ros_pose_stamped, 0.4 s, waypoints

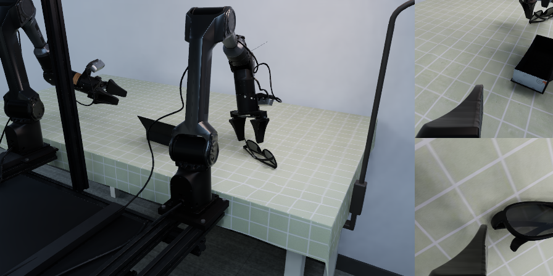R 309 -296 47, -14 -22 -97, -41 -87 26, 78. L 248 156 121, 41 -84 -35, -90 -44 1, 85. Camera -596 -685 462, 79 47 -39, 51 -86 0
right_pose: {position: {x: 0.3086, y: -0.2955, z: 0.0474}, orientation: {x: 0.967, y: -0.218, z: -0.046, w: 0.124}}
right_gripper: {position: 0.0785}
left_pose: {position: {x: 0.2478, y: 0.1565, z: 0.1211}, orientation: {x: 0.697, y: -0.433, z: 0.483, w: 0.305}}
left_gripper: {position: 0.0851}

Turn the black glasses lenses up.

right_pose: {position: {x: 0.3073, y: -0.2989, z: 0.0254}, orientation: {x: 0.967, y: -0.219, z: -0.046, w: 0.124}}
right_gripper: {position: 0.0787}
left_gripper: {position: 0.0861}
